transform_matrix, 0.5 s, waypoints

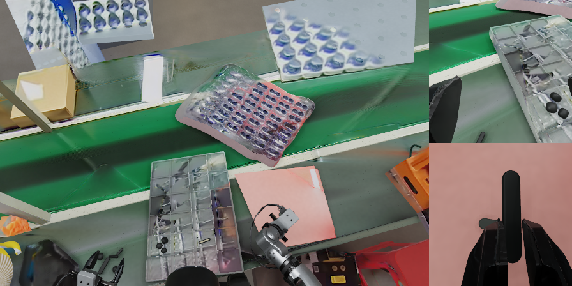R 258 -304 64, 44 -57 -70, -81 -59 -2, 13. L 161 288 199, 91 -32 -27, -32 -95 4, 80. Camera 63 -43 1138, 45 -2 -90, -7 -100 -1
right matrix: 0.399 -0.807 0.436 0.258 -0.571 -0.590 -0.571 -0.304 0.718 -0.021 -0.696 0.064; gripper: 0.013
left matrix: 0.263 -0.320 0.910 0.161 -0.052 -0.947 -0.318 0.288 0.963 0.036 -0.266 0.199; gripper: 0.080

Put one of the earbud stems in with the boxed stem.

right matrix: 0.411 -0.770 0.488 0.261 -0.567 -0.635 -0.524 -0.298 0.713 -0.062 -0.698 0.078; gripper: 0.000
left matrix: 0.262 -0.321 0.910 0.161 -0.053 -0.946 -0.319 0.288 0.964 0.035 -0.265 0.199
